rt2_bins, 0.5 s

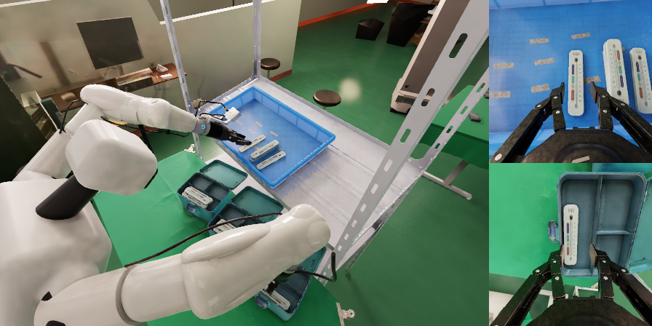R 423 -370 188, 1 10 -99, 97 26 3, 43. L 712 121 332, 77 -6 -63, -8 -100 1, 44. Camera 178 -517 1047, 44 54 -72, 77 -64 0

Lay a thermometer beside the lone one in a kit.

0 128 128 128 128 128 128 143 133 128 110 130 134 123 142
